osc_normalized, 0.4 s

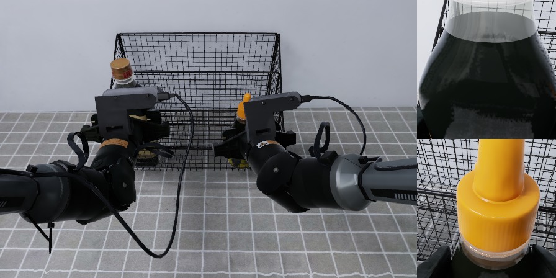R 429 -35 134, 88 16 -45, 19 -98 1, 53. L 438 174 179, 97 5 -23, 5 -100 0, 64. Camera 14 22 545, 69 2 -72, 1 -100 -2

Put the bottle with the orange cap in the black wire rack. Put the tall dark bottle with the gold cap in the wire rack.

[0.001, -0.004, 0.005, -0.008, -0.004, -0.007, -0.49, 0.005, 0.001, 0.018, 0.008, -0.023, -0.002, -0.73]
